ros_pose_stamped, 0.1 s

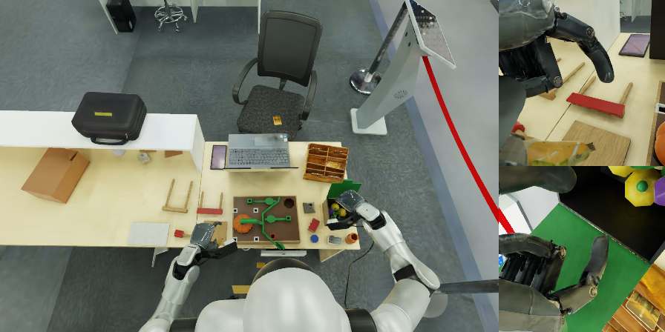R 452 -396 121, 19 -17 -97, 80 60 6, 44, tips 26 104 129, 18 153 137, 2 107 74, -20 110 78, -39 109 74. L 342 173 180, 17 -35 -92, -98 -7 -16, 55, tips 55 -102 121, 63 -164 129, 28 -105 68, 7 -114 72, -12 -119 68. Camera 79 48 1291, 46 -1 -89, -4 -100 -1
right_pose: {position: {x: 0.4521, y: -0.3958, z: 0.1209}, orientation: {x: 0.448, y: 0.884, z: -0.031, w: 0.125}}
right_gripper: {position: 0.0438}
right_thumb: {thumb_x: 0.0257, thumb_y: 0.1037, thumb_z: 0.1286}
right_index: {index_x: 0.0183, index_y: 0.1532, index_z: 0.1372}
right_middle: {middle_x: 0.0020, middle_y: 0.1070, middle_z: 0.0741}
right_ring: {ring_x: -0.0195, ring_y: 0.1099, ring_z: 0.0776}
right_little: {little_x: -0.0394, little_y: 0.1085, little_z: 0.0741}
left_pose: {position: {x: 0.3421, y: 0.1728, z: 0.1795}, orientation: {x: 0.708, y: -0.678, z: 0.187, w: 0.067}}
left_gripper: {position: 0.0555}
left_thumb: {thumb_x: 0.0553, thumb_y: -0.1017, thumb_z: 0.1207}
left_index: {index_x: 0.0630, index_y: -0.1638, index_z: 0.1286}
left_middle: {middle_x: 0.0284, middle_y: -0.1051, middle_z: 0.0677}
left_ring: {ring_x: 0.0073, ring_y: -0.1143, ring_z: 0.0719}
left_little: {little_x: -0.0125, little_y: -0.1195, little_z: 0.0681}

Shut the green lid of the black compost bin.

right_pose: {position: {x: 0.4509, y: -0.3966, z: 0.1690}, orientation: {x: 0.511, y: 0.854, z: -0.031, w: 0.094}}
right_gripper: {position: 0.0489}
right_thumb: {thumb_x: 0.0260, thumb_y: 0.1046, thumb_z: 0.1282}
right_index: {index_x: 0.0182, index_y: 0.1524, index_z: 0.1371}
right_middle: {middle_x: 0.0020, middle_y: 0.1070, middle_z: 0.0740}
left_pose: {position: {x: 0.3420, y: 0.1727, z: 0.1794}, orientation: {x: 0.708, y: -0.678, z: 0.187, w: 0.067}}
left_gripper: {position: 0.0589}
left_thumb: {thumb_x: 0.0553, thumb_y: -0.1023, thumb_z: 0.1204}
left_index: {index_x: 0.0628, index_y: -0.1631, index_z: 0.1288}
